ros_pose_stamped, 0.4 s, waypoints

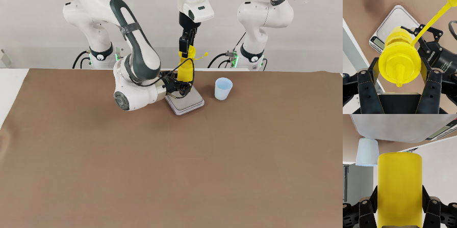R 335 24 141, -65 67 -36, -72 -70 0, 64. L 338 21 293, -1 0 -100, 93 -35 0, 62. Camera 1063 -51 882, -59 1 -81, 1 100 1
right_pose: {position: {x: 0.3351, y: 0.0235, z: 0.1413}, orientation: {x: -0.760, y: 0.321, z: 0.521, w: 0.217}}
right_gripper: {position: 0.0642}
left_pose: {position: {x: 0.3385, y: 0.0210, z: 0.2934}, orientation: {x: -0.823, y: -0.568, z: 0.004, w: 0.000}}
left_gripper: {position: 0.0624}

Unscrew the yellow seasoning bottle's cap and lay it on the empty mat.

right_pose: {position: {x: 0.3338, y: 0.0247, z: 0.0932}, orientation: {x: -0.757, y: 0.321, z: 0.525, w: 0.217}}
right_gripper: {position: 0.0301}
left_gripper: {position: 0.0217}
